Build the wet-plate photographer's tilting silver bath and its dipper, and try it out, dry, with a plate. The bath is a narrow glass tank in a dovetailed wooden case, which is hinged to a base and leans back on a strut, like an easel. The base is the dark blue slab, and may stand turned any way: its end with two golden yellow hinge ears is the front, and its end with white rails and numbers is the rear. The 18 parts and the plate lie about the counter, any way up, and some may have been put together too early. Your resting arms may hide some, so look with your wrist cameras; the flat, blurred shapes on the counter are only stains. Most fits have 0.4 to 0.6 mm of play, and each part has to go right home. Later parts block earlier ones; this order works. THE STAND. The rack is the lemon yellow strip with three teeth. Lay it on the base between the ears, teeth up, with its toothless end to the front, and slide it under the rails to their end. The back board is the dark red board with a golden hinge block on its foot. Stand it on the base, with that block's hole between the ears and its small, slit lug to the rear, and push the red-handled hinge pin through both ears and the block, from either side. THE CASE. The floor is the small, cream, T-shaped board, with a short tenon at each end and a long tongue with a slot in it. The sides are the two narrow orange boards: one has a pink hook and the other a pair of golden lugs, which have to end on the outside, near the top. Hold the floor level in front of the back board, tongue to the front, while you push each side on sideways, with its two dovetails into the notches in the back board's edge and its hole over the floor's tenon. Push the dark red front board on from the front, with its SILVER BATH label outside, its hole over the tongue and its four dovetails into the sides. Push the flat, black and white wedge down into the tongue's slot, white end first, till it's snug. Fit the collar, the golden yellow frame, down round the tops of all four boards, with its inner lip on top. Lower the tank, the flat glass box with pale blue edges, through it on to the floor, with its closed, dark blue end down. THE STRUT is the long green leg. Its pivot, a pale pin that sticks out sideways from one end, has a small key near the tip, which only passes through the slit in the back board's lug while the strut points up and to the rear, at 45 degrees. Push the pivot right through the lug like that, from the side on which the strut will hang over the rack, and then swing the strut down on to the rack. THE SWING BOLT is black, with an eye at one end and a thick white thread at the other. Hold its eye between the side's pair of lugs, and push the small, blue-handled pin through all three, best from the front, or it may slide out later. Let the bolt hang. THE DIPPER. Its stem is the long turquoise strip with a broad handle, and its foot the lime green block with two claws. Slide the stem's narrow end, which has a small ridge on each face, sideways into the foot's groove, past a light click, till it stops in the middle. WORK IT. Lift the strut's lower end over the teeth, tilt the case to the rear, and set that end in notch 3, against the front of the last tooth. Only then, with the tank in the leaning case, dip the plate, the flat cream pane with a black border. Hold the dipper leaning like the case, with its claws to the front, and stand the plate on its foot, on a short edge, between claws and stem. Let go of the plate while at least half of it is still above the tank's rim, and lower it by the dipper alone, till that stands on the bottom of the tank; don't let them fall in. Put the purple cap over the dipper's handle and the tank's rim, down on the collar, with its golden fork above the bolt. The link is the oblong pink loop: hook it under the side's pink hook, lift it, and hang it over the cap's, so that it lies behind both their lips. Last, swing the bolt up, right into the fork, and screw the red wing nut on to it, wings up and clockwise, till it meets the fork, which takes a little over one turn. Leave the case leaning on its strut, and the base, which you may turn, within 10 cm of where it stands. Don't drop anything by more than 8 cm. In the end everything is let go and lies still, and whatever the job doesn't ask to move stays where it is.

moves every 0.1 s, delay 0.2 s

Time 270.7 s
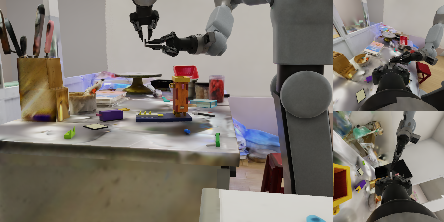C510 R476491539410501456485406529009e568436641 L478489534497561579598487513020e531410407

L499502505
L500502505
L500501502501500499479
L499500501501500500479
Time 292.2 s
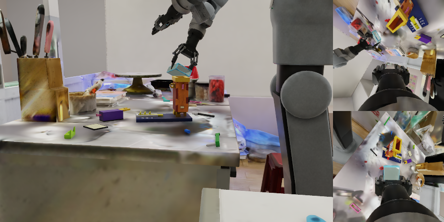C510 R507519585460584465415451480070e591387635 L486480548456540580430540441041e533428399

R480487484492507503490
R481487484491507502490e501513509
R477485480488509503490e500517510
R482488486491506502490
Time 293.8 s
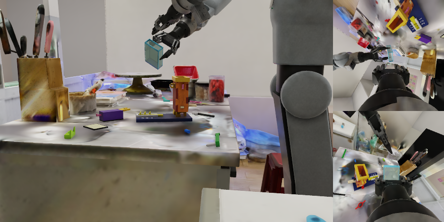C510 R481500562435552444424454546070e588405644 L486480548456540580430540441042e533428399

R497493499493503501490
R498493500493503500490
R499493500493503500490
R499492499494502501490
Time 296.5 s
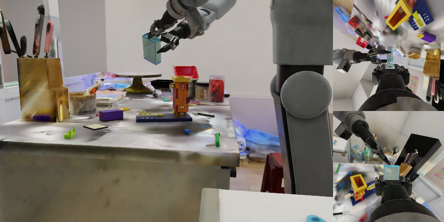C510 R480495561431541441428464559070e592411648 L482484555456540580430540441042e526428407

L497500503
L497501504
L497501503
L498500501500500500460
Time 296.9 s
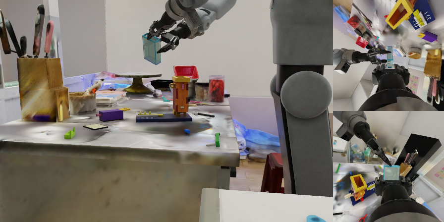C510 R480495561431541441428464559070e592411648 L481485557456540580429540442042e525428409

L499499501501500500460e500495501
L500499501500500500469e500495501
L500499500500500500472
L500499500500500500472
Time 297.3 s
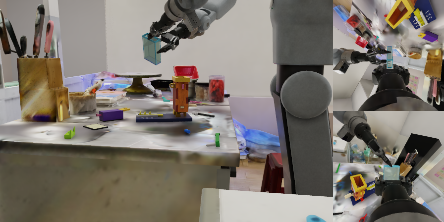C510 R480495562430541441428464560070e592411648 L481485557456540580430540442028e525428409

L500499500500500500472
hold
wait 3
R500500500500500500514
R500500500500500500511
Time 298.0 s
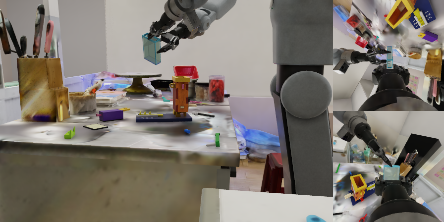C510 R480495561430541441428464560070e592411648 L481485557456540580430540441028e525428410

R500500500500500500509
hold
R505498505
R511495509
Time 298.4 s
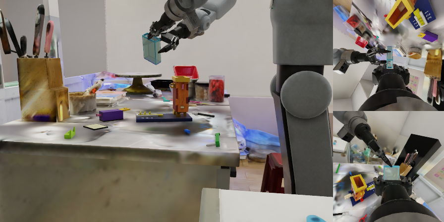C510 R480495561430540441428464560080e593411648 L481485557456540580430540441028e525428410

R511493512
R509494510
R507495508
R506496507
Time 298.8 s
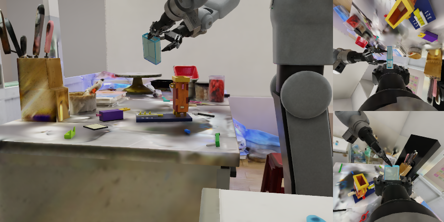C510 R484493564431541440428464559080e599412650 L481485557456540580430540441028e525428410

R505497506
R504498505
R504498504
R503498504
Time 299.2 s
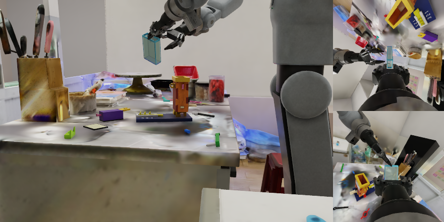C510 R486491566431540440428464559080e604413651 L481485557456540580430540441028e525428410

R503498504
R503498505
R502499503
hold
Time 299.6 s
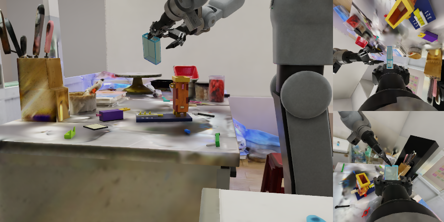C510 R488491567431541440428464559080e606414651 L481485557456540580430540441028e525428410

hold
hold
R499501502
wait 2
R507510499500499495500 L505496487497503501490
R515519497501498491500 L509491473494505502490
R517522497501497490500 L509488468494505503490
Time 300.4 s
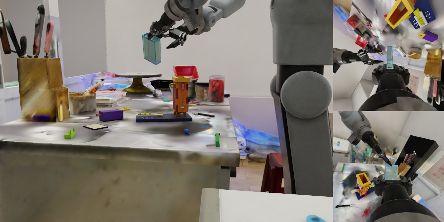C510 R490493567433544440426467559080e607413651 L482484553458543580428538442028e529426405

R519523495501497491500 L514489471494506503490
R521526496501498491500 L516490470492507503490
R523528494501498491500 L516488471493507503490
R524529493501498491500 L517488473493508503490
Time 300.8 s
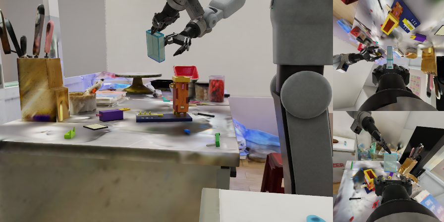C510 R497503566441553439421476556080e606413651 L487480541464549579421529446028e539424395

R524529493501498491500e496506501 L519491474492508503490
R523528493501498492500e496507501 L517491476492508503490
R522526493500498492500 L518493481492508503490
R524528493501498491500 L517494484492509503490
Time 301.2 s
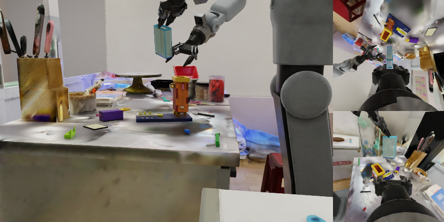C510 R506514564449560438417485554080e603414651 L494476530471557577414520453028e549423387

R523528494501499491500 L517495487493509503490
R524527493502498489500 L515498492493509504490
R525529493502498487500 L518502497492511504490e499485503
R518522495502498490500 L514502500494509502490e498483505
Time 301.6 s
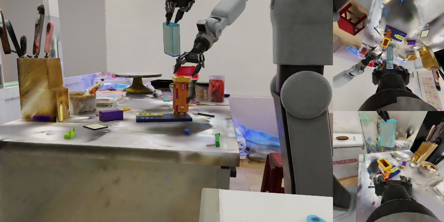C510 R516525562459568439415496552080e599414650 L502476525479565573407511464028e552421385

R507510498501499495500 L511509507492509502490
R500502499 L511517515490512503490
Re502504501 L509519521492513503490
Re502504502 L503519521494510502490e475471531
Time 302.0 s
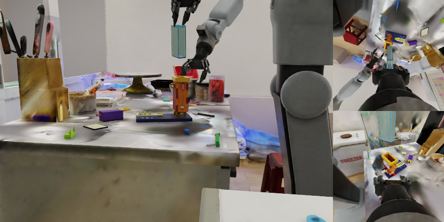C510 R519529561464571439414501551080e595414650 L507479529486571569403504477028e549414390

L500511513497505501490e486473522
L498508509497503501490
L498510511498503501490
L499507509
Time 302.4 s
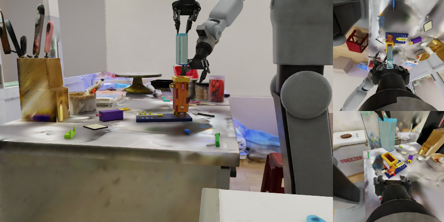C510 R519529561465571439414501551080e595415650 L509485536492575565401500487028e540405400

L498507505499501500490e495486513
L498508505499501500490e495484514
L499510504499501500490
L498508502
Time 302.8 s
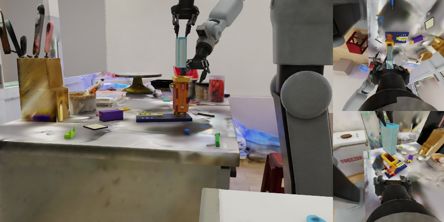C510 R519529561465571439414501551080e595415650 L509488539494576564401500490028e537402404

L499507500
L499507500e499494505
L499506500e499492506
L499506499
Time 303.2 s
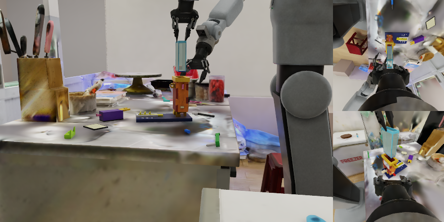C510 R519529561465571439414501551080e595415650 L508491539494576565401500490028e536400406

L500505500
L500505500
L500503500
hold
